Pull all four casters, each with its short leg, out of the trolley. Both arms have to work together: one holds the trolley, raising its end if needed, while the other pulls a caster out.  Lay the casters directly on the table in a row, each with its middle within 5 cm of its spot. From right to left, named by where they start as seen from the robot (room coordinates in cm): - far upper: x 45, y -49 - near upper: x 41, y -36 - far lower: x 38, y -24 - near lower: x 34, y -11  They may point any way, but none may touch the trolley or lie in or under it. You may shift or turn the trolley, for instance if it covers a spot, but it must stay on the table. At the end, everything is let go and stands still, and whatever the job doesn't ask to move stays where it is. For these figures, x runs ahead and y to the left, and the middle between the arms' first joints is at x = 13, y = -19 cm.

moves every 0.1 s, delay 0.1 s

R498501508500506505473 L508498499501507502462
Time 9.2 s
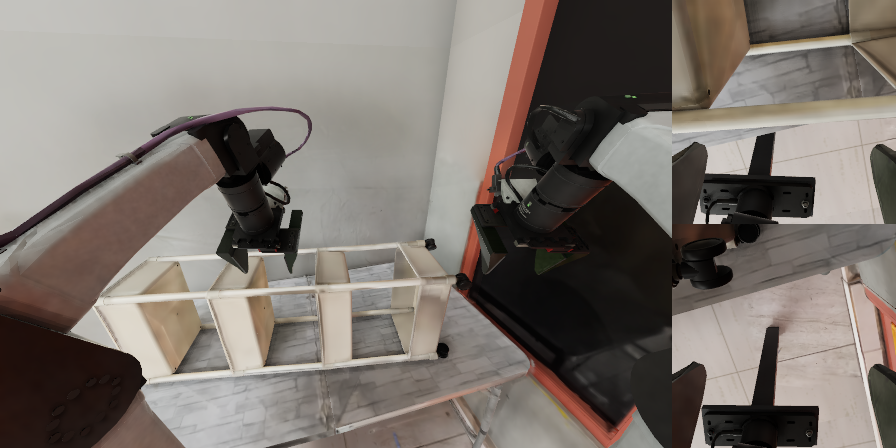C523 R575560331505587550600499493087 L461561340501589545600501495087

R496502516500511509473 L516496498502514504462
R492504529500520517483 L528493497503525508477
R488502538501526522500 L535491497505532510500
R485500543502531526500 L537490499507536512500
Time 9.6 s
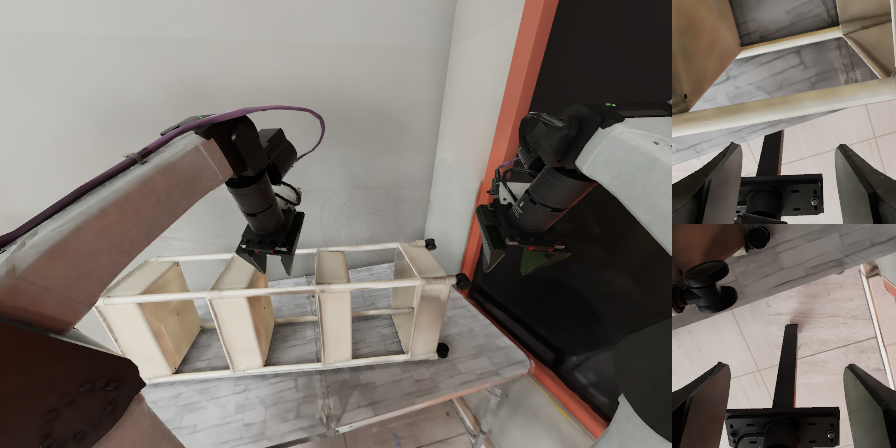C523 R574563336503588547598506482061 L468561338506589545598504480049

R483499544503533527500 L536491500508537513500
R482498545503535528500 L535493503509538514500
R482498545503535529500 L535495505510538514500
R483497547503535529500 L535498507510538514500
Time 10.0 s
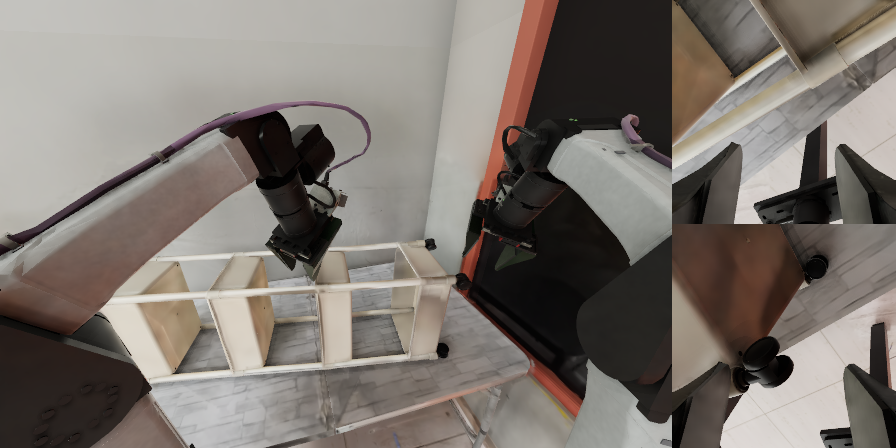C523 R571565349497588547584527453061 L482561335515588544581514444049

R483497548503535530500 L536500509510538513500
R483497549503535530500 L537501510510539513500
R482496549503535530500 L539502510510539513500
R482496549503534529500 L540501509510539512500
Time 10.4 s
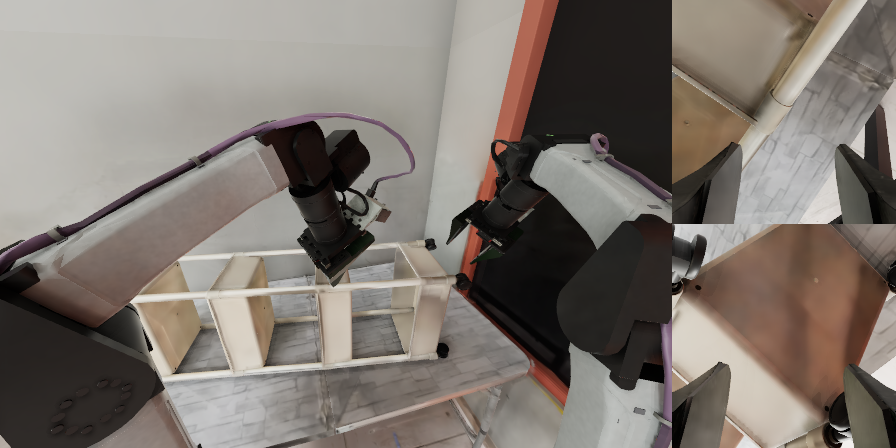C523 R568567363491586550549547427061 L495563335522588542547528416049

R482496548502532528500 L540500508509539511500
R485497541502527524500 L533497507509533508500
R487499534501522521500 L528496506507527506500
R491497522501515514500 L518494503505518503500
